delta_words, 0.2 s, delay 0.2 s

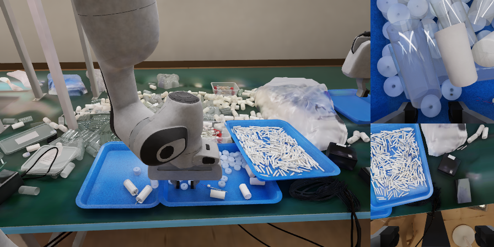R 445 196 457, 0 100 -3, 100 0 -8, 78. L -1 480 452, 1 100 5, 100 -1 -1, 32. Camera 498, 0 52 86, 100 0 0

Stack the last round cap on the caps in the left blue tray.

L left 3 up 1 near 3 tipaway 0 close 7
